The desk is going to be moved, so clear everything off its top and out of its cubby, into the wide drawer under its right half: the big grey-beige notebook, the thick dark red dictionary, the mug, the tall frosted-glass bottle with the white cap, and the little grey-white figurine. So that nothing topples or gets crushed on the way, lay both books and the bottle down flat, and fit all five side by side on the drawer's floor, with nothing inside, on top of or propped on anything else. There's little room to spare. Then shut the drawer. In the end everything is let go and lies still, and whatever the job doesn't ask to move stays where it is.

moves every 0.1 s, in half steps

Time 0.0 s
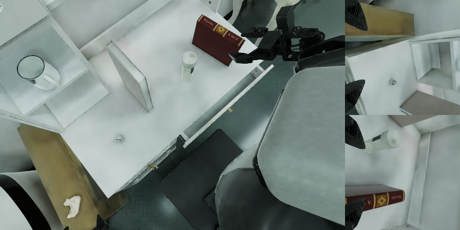C575 R558665365433559544554499584092e629655267 L433668214472560575593499536092e532646156

R519538465497506498500
R537578428493510492500
R550604405487512490493
R548602404489512492493e594404386
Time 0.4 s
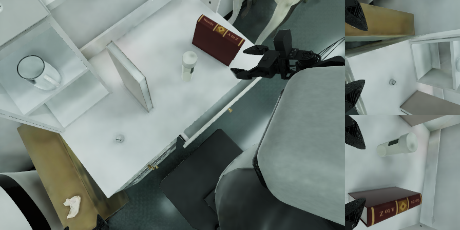C575 R564678352438562548560499580090e634647248 L433668214472560575593499536092e532646156

R557604402487512490475e593390405
R558608398486512489478
R555608398486512489466
R550606398487512490475e541414453
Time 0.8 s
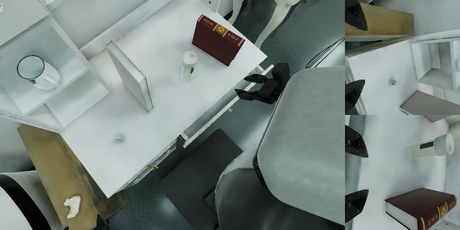C575 R573695337445568549566499575064e647629233 L433668214472560575593499536092e532646156

R549604399487512490478e533426467
R549606396486510492488
R548602398488510493494
R551602400487512490500e508470489
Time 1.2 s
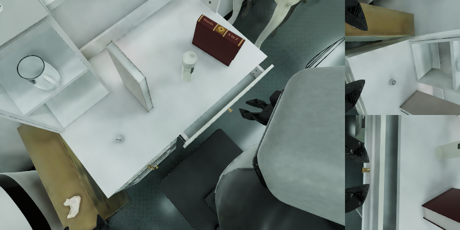C575 R584718316455574549573500568042e650617226 L433668214472560575593499536092e532646156

R530562437492506494500e510484500
R509522474
hold
hold
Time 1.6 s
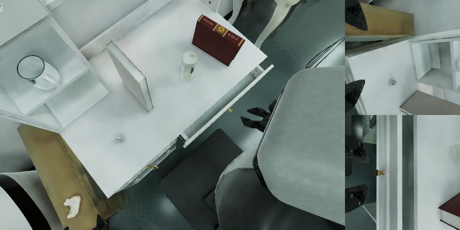C575 R586723311456576548574500567042e651615226 L433668214472560575593499536092e532646156

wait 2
R483532515
R469562531
R459572544e497580563
R459572544e500574573
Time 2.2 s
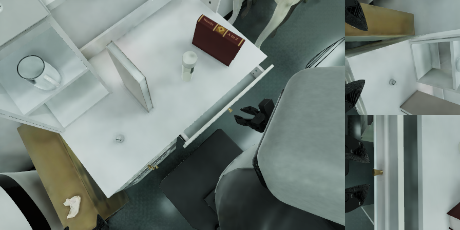C575 R581735317457577548574500567042e650627234 L433668214472560575593499536092e532646156

R463558535500498500495
R468542529500500500495
R481520518500500500460e502522534
R492506507500500500461e510506523
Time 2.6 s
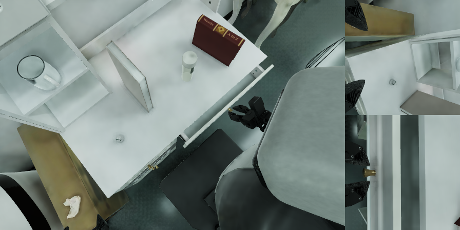C575 R577742321457577547574501567024e649635242 L433668214472560575593499536092e532646156

R497502500500500500471
R502502501500500500481
R502500501500500500481
R502500501500500500481
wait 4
R521500479
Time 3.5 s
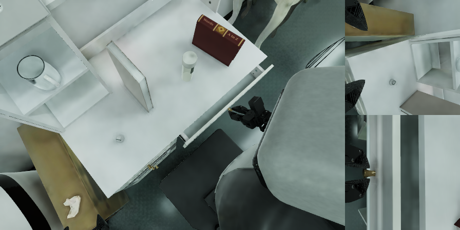C575 R577742321456577547574501567019e650633242 L433668214472560575593499536092e532646156

R541500456
R566502427
R579502412e550434490
R588502404e551430499
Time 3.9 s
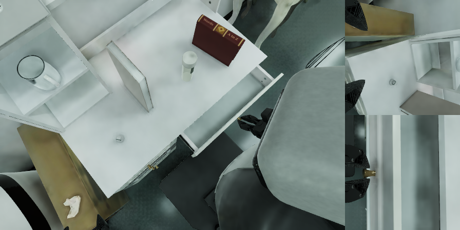C575 R589742307456576548574501567019e656624239 L433668214472560575593499536092e532646156

R588502401
R590502402
R588502404e522456497
R567502425e523470513
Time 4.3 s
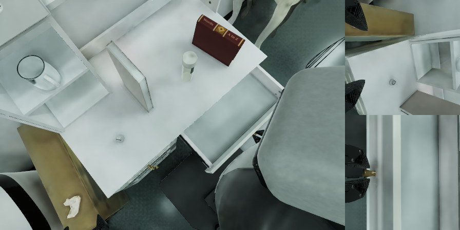C575 R606742289456576548574501567019e661614237 L433668214472560575593499536092e532646156

R548504446
R522502474501500498517
R511502488500500497517
R504502495498502499515e505498506
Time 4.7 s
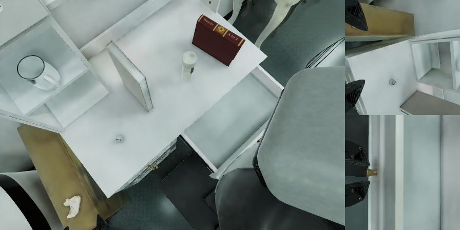C575 R611743284457577547574500567031e662613238 L433668214472560575593499536092e532646156

R496498499499502502506
R494498498
R494498498
R496498499
R496498499
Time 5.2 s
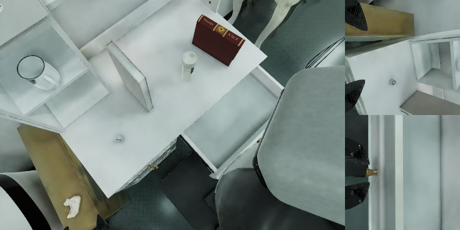C575 R611743284457577547574500567035e663612239 L433668214472560575593499536092e532646156

hold
hold
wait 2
R510456490
R520412480
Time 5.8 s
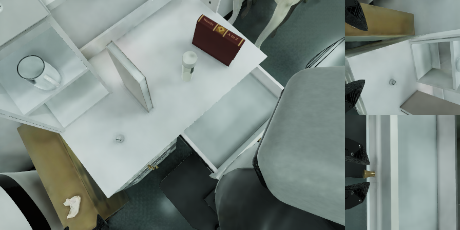C575 R610739284457576548575501567035e664610238 L433668214472560575593499536092e532646156

R519392482501498498500
R507390490
R460402497516494512500e514444508
R421414498527490523500e500498497
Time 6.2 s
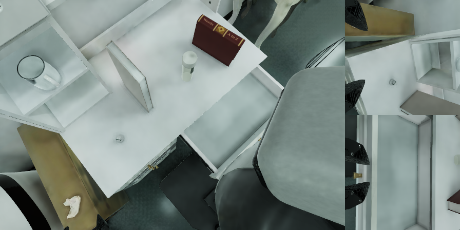C575 R606715283451569553573499569035e668594238 L433668214472560575593499536092e532646156

R392452500529490525509
R378476518531494521509
R367488529533496520517
R368490535532496517513e465602503
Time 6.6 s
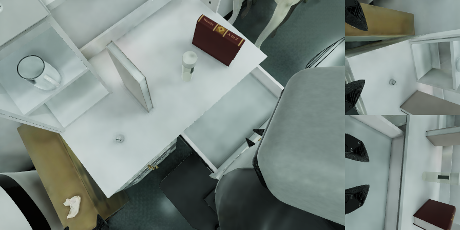C575 R582709286440547564570493571048e661607233 L433668214472560575593499536092e532646156

R365492538530498513520e465604519
R362494536529496512514
R362490536526498515520
R367490539525500514514e437600527
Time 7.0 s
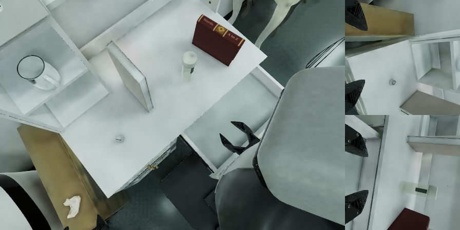C575 R558707292435530570569486570066e652625235 L433668214472560575593499536092e532646156

R367482539522500514517e440592540
R362474533519498515512
R364466530513500515513
R368458528509502514509e432562533
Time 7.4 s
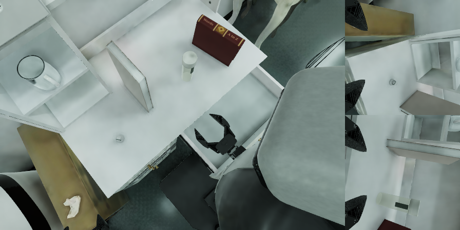C575 R528702300434514574572483567086e637642240 L433668214472560575593499536092e532646156

R374448527503502515508e441552538
R371436520499498517500
R377428519494500518500
R383422519488502519500e439534531
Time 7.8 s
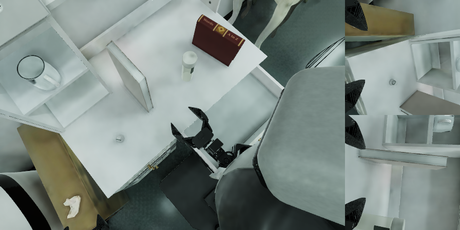C575 R504691305434509575574493567091e624650245 L433668214472560575593499536092e532646156

R383420519488502519500e439540557
R379414513491498518500
R427444507496498512500
R473474502e485510523
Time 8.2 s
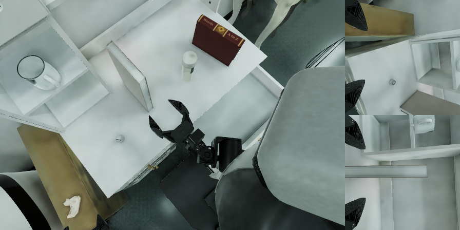C575 R486678307433507574574504567091e614656253 L433668214472560575593499536092e532646156

Re500504513
hold
hold
hold
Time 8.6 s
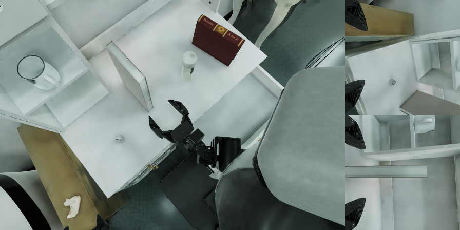C575 R486678307433507574575505566091e612657256 L433668214472560575593499536092e532646156

R470504530500500500478
R441506561500502500478
R431498578502504501473e430520582
R433496575502502501483e435512582
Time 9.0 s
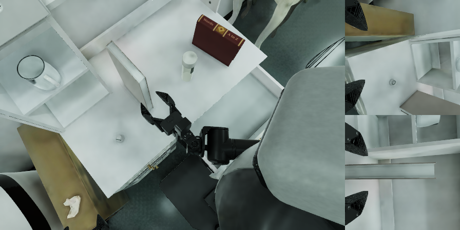C575 R475680318434508575576505565066e604660265 L433668214472560575593499536092e532646156

R445498559503498500491
R458498548
R478500526500500500460
R493496510500502500460e490500520
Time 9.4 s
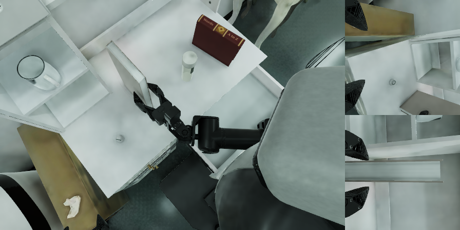C575 R469680326434507575575504566043e597660273 L433668214472560575593499536092e532646156

R499500502500500500460e497500513
R499498502502500501466
R500500503500500500469
R500500503500500500469
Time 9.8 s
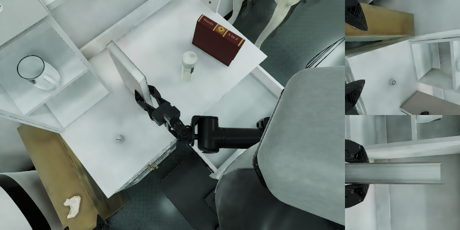C575 R468680326434507575575504566032e596660274 L433668214472560575593499536092e532646156

R500500503500502500469
R504484498
R506470495
R506458492e516500532
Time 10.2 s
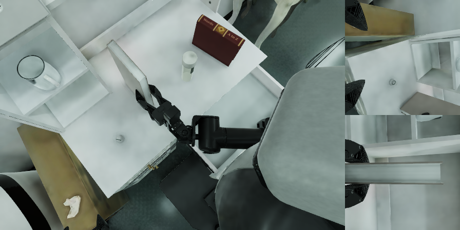C575 R469679326435509575576503565032e597660274 L433668214472560575593499536092e532646156

R504450491e513500543
R496460492504496505490
R493474492501496506490
R497490498
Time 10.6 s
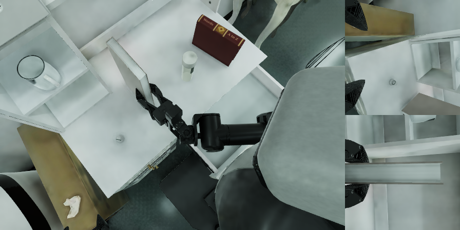C575 R470674325435508575576504565032e599660279 L433668214472560575593499536092e532646156

R497488498
R497490498
R497490498
R497490498
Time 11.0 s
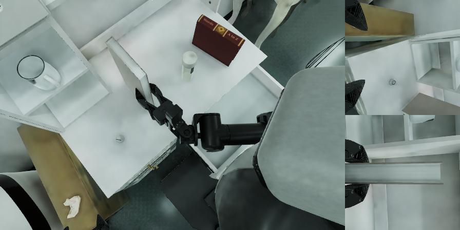C575 R470673325434508575575504566032e599660279 L433668214472560575593499536092e532646156

R498494499
R498496499
hold
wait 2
R550498490493500515490
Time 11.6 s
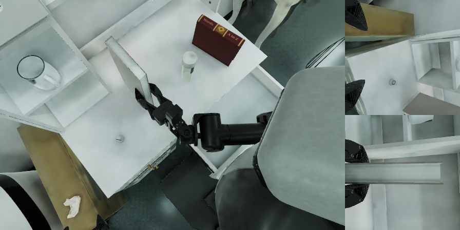C575 R471672324434506575575507566032e602660279 L433668214472560575593499536092e532646156

R599498480484500531490
R623516473479498531490
R625518472477496530490e606484496
R625510475477498533490e598478494
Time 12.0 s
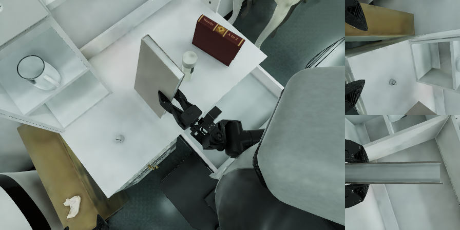C575 R495671320432498573568536564032e621658277 L433668214472560575593499536092e532646156

R620510471479498531490
R619514470478496529490
R622516472478496529490
R623512473481496525490
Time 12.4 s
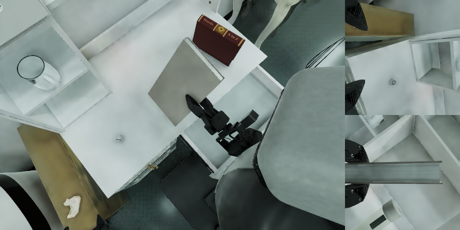C575 R520670315432492573555560558032e637652275 L433668214472560575593499536092e532646156

R622512472480496523490e570460488
R621510477481494515490e576452500
R621508479480494510490
R620502494480492493490
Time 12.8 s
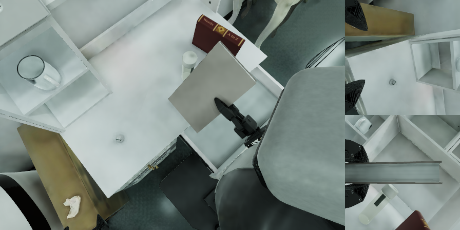C575 R545670312430495572546573550032e652641278 L433668214472560575593499536092e532646156

R616500503481488475490
R611508522467498475490e586382568
R603518530453508479490e562388564
R588520529445514486490
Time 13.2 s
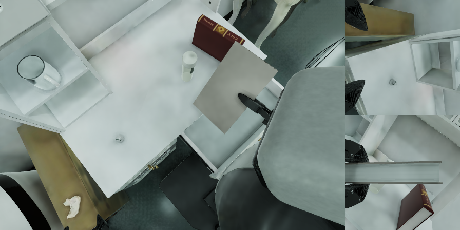C575 R567673318433525570558577528032e667620293 L433668214472560575593499536092e532646156

R577522528446516489490
R566524523448518493490
R563524523448520493490e493418582
R560524523446520494490e471400604
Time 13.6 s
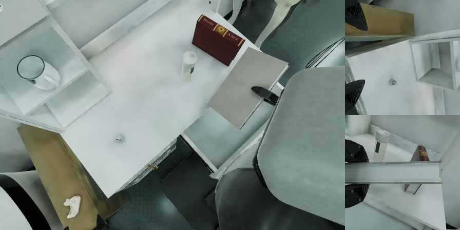C575 R582679324445554564564576489032e667604310 L433668214472560575593499536092e532646156

R558520526448520496490
R564524528444522495490e408298634
R581524532432528493490e407222590
R601530542425538493490e436206532
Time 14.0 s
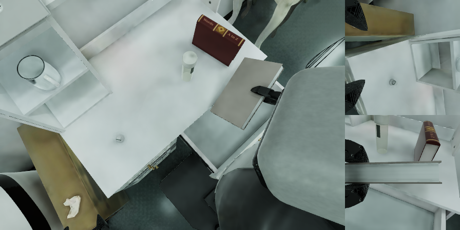C575 R584689323447570547568569474032e659589325 L433668214472560575593499536092e532646156

R630530567422556491490e481224463
R621538589442564494490e517316445
R596550606466566499490e539426442
R536552598487548507490e540512460
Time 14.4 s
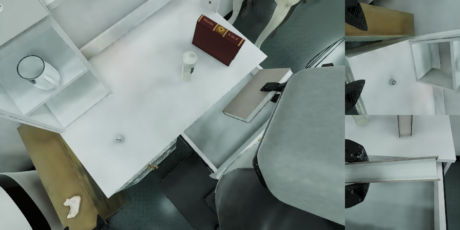C575 R600701331462586534562551440032e658569325 L433668214472560575593499536092e532646156

R487552570501516508490
R482534524
R498512503
hold
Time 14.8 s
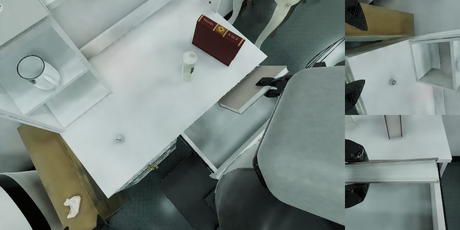C575 R598706337460585536558553438032e660575324 L433668214472560575593499536092e532646156

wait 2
R498498493496498502490
R494494485495496504490
R498496496494492508490
R503500502489490512490
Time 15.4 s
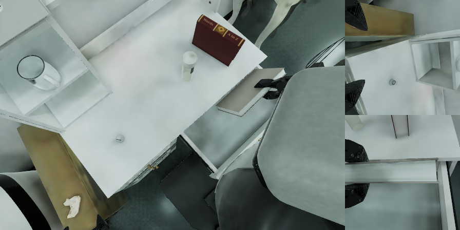C575 R596705334454584529558553438032e660573323 L433668214472560575593499536092e532646156

R513502513496494505490e508486486
R515502514e508498489
hold
hold
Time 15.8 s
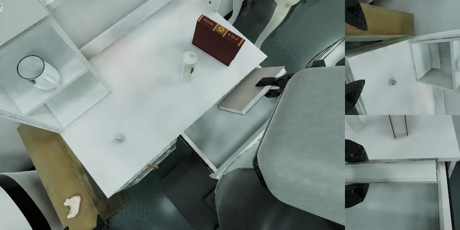C575 R598706336453584528558553438032e661571322 L433668214472560575593499536092e532646156

hold
hold
hold
R510500513498504499490
R519502525
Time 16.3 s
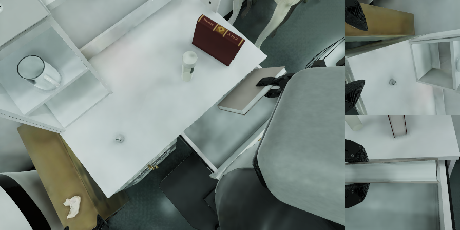C575 R599706337453584527558552437032e661572322 L433668214472560575593499536092e532646156

R507524530
R489546527
R475552519
R479550521
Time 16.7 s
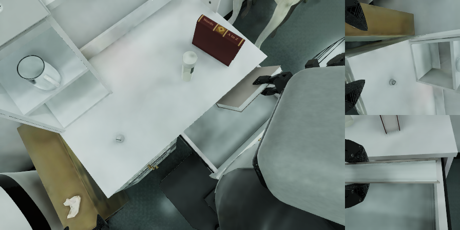C575 R598713341454584528558552437032e660578324 L433668214472560575593499536092e532646156

R484542518
R486534512
R492518507500502500514
R495506504500502500508
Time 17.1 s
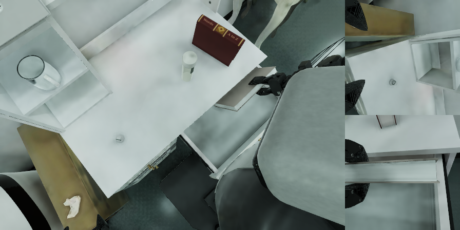C575 R596720344454584528557552437035e659585326 L433668214472560575593499536092e532646156

R496500502502500501506
R496502499
R498502496
R500504497
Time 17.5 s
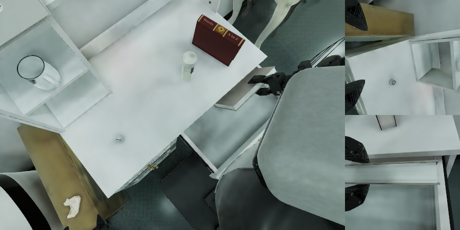C575 R595720345454584529557553437039e659585326 L433668214472560575593499536092e532646156

R500502497
R500508497497500500517
R500514497497500500517
R508516493500500500530
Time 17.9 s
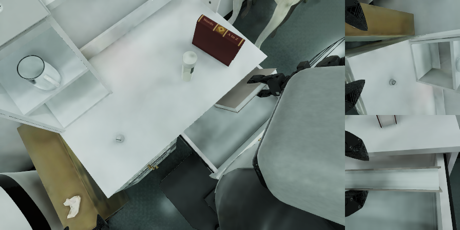C575 R595721344453584528557553437051e659586326 L433668214472560575593499536092e532646156

R514514488500500500522
R525528477501500498533
R529542472501500498524
R529560469498500499516
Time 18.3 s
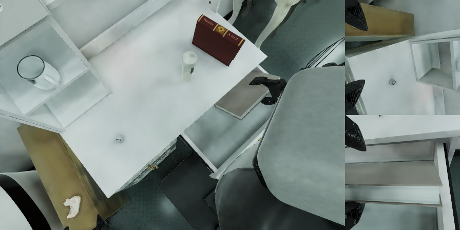C575 R599728340453584529557553437088e658592327 L433668214472560575593499536092e532646156

R523568477498500499506
R510564490
R498556503
R497554508
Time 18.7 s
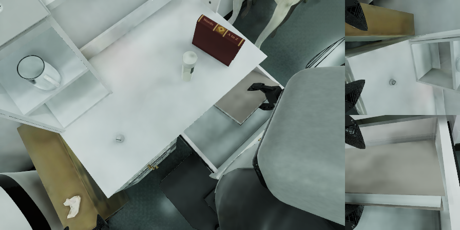C575 R601740338454584528557552437093e655602327 L433668214472560575593499536092e532646156

R498556506
R500544503
R500530503
R512514491
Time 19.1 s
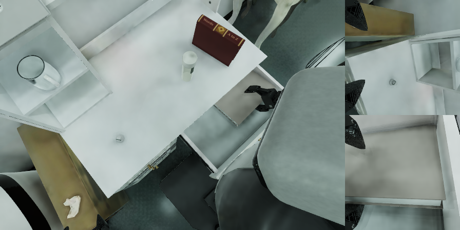C575 R600748338454584528557553437092e653610327 L433668214472560575593499536092e532646156

R521504479
R533500467
R535496467
R525496481
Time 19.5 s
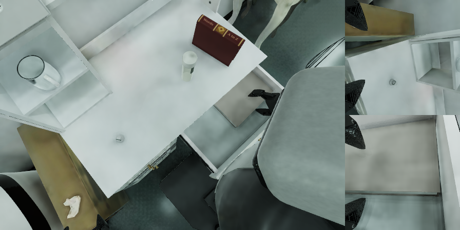C575 R605748333453584528557553437092e654609326 L433668214472560575593499536092e532646156

R513500493
hold
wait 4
R500452503
R499406504
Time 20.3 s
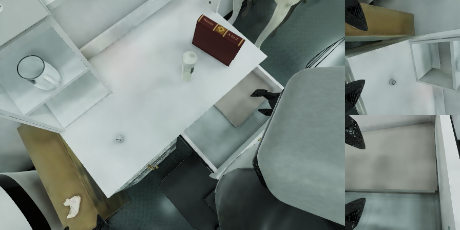C575 R607742332454584528557552437092e655604326 L433668214472560575593499536092e532646156

R490402503504476505500
R480418497506450509500
R488442503508440506500
R487454510511438506500
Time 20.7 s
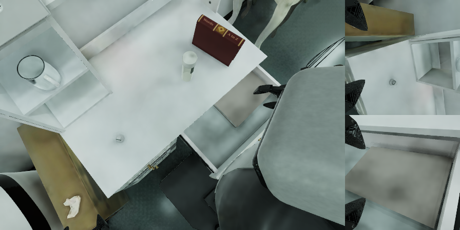C575 R603726330442581511573558463092e659589326 L433668214472560575593499536092e532646156

R482440534510438503500
R476424555508438499500
R466408587508446496500
R461402601506454492500
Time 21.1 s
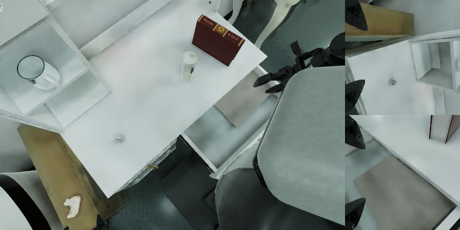C575 R599711338444582487583556498092e659580326 L433668214472560575593499536092e532646156

R458400611507464490500
R457402613507470488500e481500521
R449404610507472488500e474528531
R443408605504472488500
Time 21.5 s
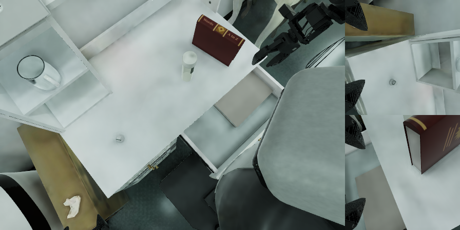C575 R593692357460588475587545520092e654582330 L433668214472560575593499536092e532646156

R433412605507468488500
R418414611511468488500
R397422605511464488500
R388428604512456481500e290396597
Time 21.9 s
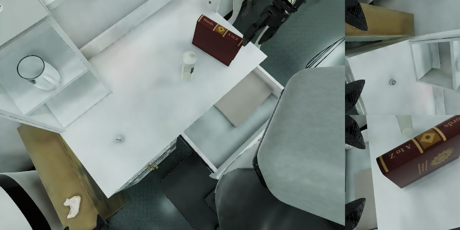C575 R582682371471591471585538536092e639598340 L433668214472560575593499536092e532646156

R388430608518440466500e235354584
R377416635530428455500e177348558
R376396667541420446500e139360512
R365378691551416443500e117406455
